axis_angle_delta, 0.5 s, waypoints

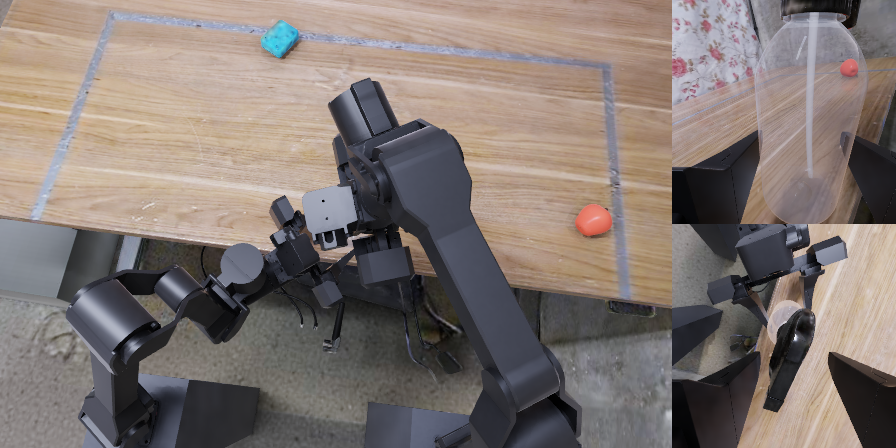R 299 -61 212, 16 15 -98, 93 31 20, 52. L 324 -39 73, 62 -78 -8, -78 -59 -21, 55. Camera 71 -43 812, 34 2 -94, 12 -99 2

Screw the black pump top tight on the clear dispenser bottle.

right position: 0.4 0.5 -2.8; rotation: 0.17 0.15 -0.97 21.5; gripper: 4.7
left gripper: 1.5
